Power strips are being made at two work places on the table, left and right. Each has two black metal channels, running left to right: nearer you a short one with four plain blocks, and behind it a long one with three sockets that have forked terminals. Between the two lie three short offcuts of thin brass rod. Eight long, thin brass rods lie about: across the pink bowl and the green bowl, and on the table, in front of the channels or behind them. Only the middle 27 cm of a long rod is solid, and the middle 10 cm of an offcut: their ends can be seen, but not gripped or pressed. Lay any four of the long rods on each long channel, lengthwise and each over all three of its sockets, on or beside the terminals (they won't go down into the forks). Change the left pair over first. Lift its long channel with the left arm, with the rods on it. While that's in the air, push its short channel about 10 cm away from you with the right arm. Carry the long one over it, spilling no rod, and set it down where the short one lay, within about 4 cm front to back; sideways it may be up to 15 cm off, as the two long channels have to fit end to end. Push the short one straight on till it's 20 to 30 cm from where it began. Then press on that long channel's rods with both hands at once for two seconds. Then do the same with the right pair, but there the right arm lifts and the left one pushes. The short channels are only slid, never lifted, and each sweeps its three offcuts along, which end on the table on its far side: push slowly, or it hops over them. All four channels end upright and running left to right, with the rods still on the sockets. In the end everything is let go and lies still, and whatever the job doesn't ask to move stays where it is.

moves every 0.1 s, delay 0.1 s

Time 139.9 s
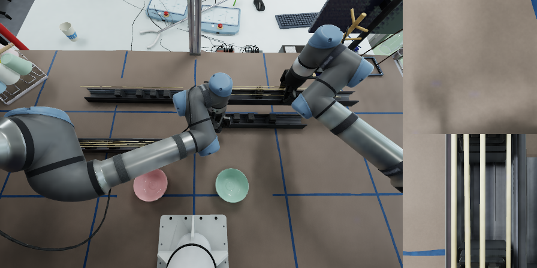C569 R597676363500600500501500400058 L523699335499600499404500527088

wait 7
L500499499501503500500
L499497499501506500500
L499485499501510500500
L500474499500514500500
L494451500505513497500
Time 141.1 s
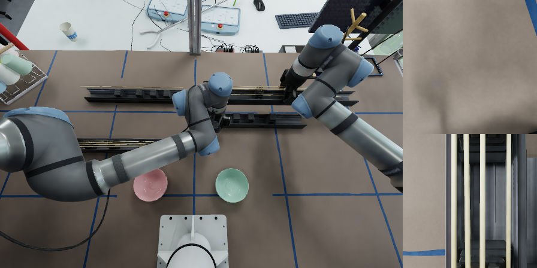C569 R597676363500600500501500400058 L523698335499600500405499530088

L488432502510511495500
R498500496 L482422503518510491500
R496500492 L477419503525509488500
R492500479 L477427503525508488500
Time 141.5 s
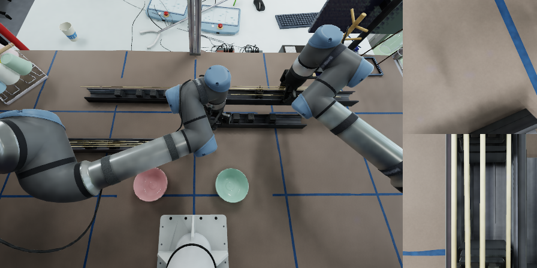C569 R597676363500600500501500400058 L521684336503600507408500540088

R488501468 L478435502523506489500
R482501452 L484451500517505492500
R478501441 L488463499512503494500
R474501431 L493476499507502496500
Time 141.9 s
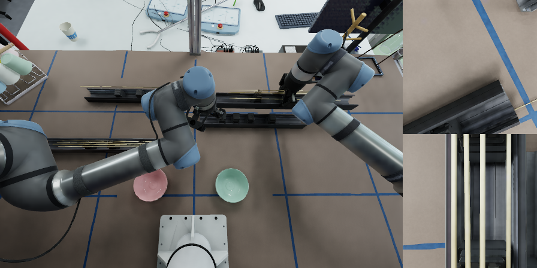C569 R594676356499600500501500400058 L515668336513596525411500545088

R472500425 L496486499504501498500
R471500422 L499493499
R470500420 L500496499
R472501424
